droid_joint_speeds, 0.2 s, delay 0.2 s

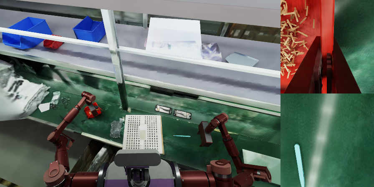R joints 123 -34 -100 -112 71 125 124, 322 -473 96, 0 1 -100, -100 8 0, 91. L joints 25 62 -30 -65 -64 96 26, 607 436 50, -1 -1 -100, -83 -56 1, 2. Camera -78 -19 1217, 62 1 -79, -1 -100 -2

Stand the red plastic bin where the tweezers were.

[0.12, 0.13, -0.20, -0.01, 0.16, -0.14, 0.11, 0.00, -0.07, -0.02, -0.02, -0.06, -0.04, 0.10, -0.03, 1.00]
